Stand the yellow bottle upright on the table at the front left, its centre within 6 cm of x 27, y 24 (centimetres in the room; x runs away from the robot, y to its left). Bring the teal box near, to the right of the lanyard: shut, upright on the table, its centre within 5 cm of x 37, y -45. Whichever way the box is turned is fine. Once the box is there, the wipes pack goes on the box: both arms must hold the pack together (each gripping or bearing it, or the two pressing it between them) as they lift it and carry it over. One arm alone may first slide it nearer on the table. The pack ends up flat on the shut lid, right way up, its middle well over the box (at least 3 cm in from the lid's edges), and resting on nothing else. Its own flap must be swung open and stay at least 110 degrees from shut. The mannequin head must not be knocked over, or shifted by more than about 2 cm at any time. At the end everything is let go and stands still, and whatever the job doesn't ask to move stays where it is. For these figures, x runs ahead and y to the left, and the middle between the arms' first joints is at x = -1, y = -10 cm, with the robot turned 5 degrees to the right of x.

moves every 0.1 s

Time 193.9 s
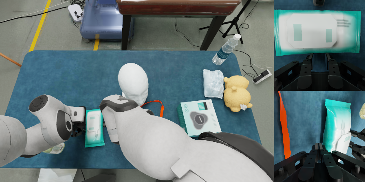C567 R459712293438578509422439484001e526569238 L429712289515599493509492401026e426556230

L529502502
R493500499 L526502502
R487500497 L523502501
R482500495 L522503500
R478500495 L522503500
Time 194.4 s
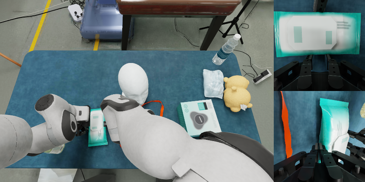C567 R459713294438578509422439484001e526569238 L433712290515599494510492401026e428556230

R476500494 L523503500
R473500494 L524503500
R470500493 L525503500
R467500492 L526503500
R465500492 L527503500
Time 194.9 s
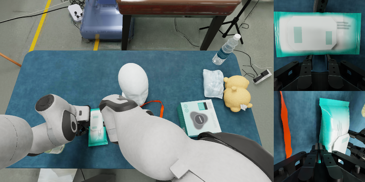C567 R459713294439579511421441484001e526570238 L433712290515599494511493401026e428556230

R465500491 L528503500
R466500491499498502499 L528503499
R466500491498498503499 L528503499
R466500491498498503499 L528503499
R466500491498498503499 L528503499
R466500491498498503499 L528503499
R466500491498498503499 L528503499
R466500491498498503499 L528503499
R467491489498498503499 L529494498
R469483487498498503499 L530485496
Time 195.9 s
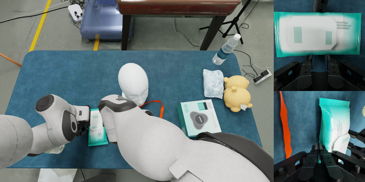C567 R459713294440579511420442484001e526569238 L433712290514599495511493401026e428556229

R471469485498498503499 L532472493
R472455482498498503499 L534459491
R473449479498497504499 L534455489
R473446476498497504499 L534456488498502500500
R472457476497497505499 L533468488497502500500
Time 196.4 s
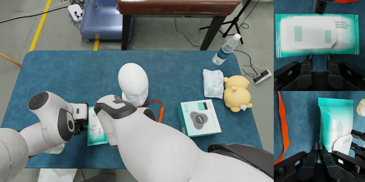C567 R460704294441580512419443484001e529565233 L434701290514599496513494401026e434552218

R472469477497497505499 L532481489497502499500
R471479479497497505499 L531491490496502499500
R470484480496497504499 L531497492496501498500
R470486482496497504499 L530499494495501498500
R469485483497497504499 L530499495495501498500
